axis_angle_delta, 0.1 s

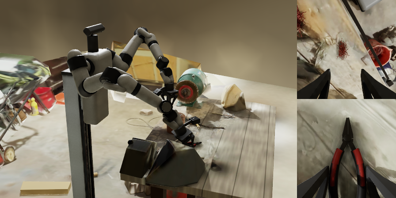R 577 -155 23, 34 39 -86, 74 -68 -2, 52. L 375 181 90, 0 -1 -100, -84 54 0, 43. Camera 895 -1664 819, -31 89 -34, 94 33 0

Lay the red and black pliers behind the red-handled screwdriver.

right position: 0.3 0.0 -0.3; rotation: 0.15 -0.98 -0.08 0.9; gripper: 1.1
left position: 0.0 0.0 0.0; rotation: -0.47 -0.17 -0.87 0.1; gripper: 4.4
